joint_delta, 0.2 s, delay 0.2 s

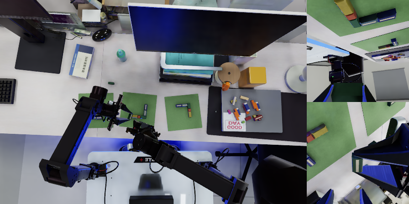R joints 62 92 70 -26 19 -102, 254 55 158, 55 42 -72, 21 77 61, 28. L joints -14 101 76 -63 50 -78, 283 99 124, -21 -75 -62, 92 -37 13, 30. Camera 273 4 958, 9 -3 -100, -1 -100 3

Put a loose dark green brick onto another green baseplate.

R500501504504500492499 L487507511504514486470
